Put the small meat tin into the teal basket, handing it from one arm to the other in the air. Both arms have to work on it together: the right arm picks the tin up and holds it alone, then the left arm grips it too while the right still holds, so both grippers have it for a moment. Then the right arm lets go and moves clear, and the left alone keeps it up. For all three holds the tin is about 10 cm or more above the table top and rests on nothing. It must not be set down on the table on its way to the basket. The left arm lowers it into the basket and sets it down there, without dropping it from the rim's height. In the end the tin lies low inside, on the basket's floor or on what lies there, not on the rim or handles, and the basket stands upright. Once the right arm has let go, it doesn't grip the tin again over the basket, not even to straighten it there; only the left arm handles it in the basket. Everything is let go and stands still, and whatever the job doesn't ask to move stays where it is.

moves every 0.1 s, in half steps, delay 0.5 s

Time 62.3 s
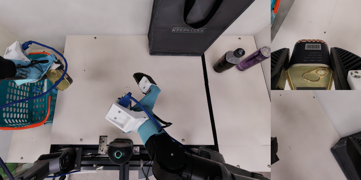C575 R497608285465556575551444565094 L415630308503592540586477546053

L415510498498518517490
L418510497498518512490
L419510495497518510490
L421510492498520508490
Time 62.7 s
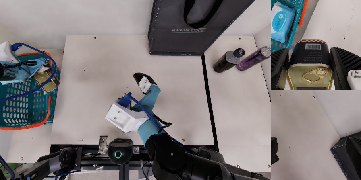C575 R497608285465556575551444565094 L403631307497592540590486540053

L422516488496520507490
L426520486494520503490
L432532482488520501490
L440544477485520499490
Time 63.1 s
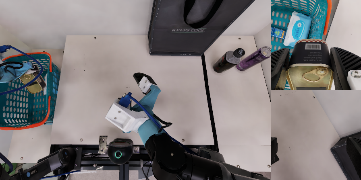C575 R497608285465556575551444565094 L387632306492591540595494531053

L453558473479516498490
L463568471475514496490
L477576470472510494490
L486582467469510495490
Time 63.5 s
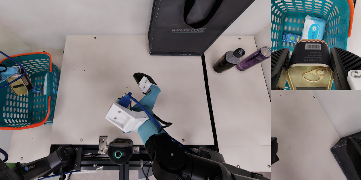C575 R497608285465556575551444565094 L375634304492591540597498524053

L496578469469508495490
L503570470472506494490
L507560474473504495490
L511542479480504494490
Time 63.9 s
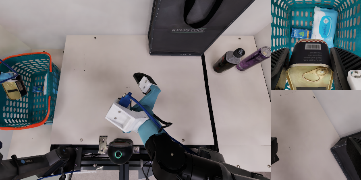C575 R497608285465556575551444565094 L366644301495595530599499517053

L510536481482502495490
L510534481484502496490
L511534479484502496490
L511532479485504494490
